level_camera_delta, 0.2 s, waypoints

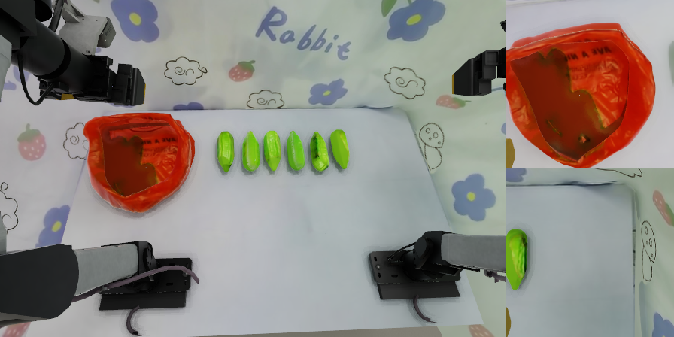R 438 331 343, 0 89 46, 100 -1 3, 94. L -243 345 319, 2 91 41, 100 0 -7, 86. Camera 640, 3 89 45, 100 -3 0

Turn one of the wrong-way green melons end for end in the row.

L567535509494528513475
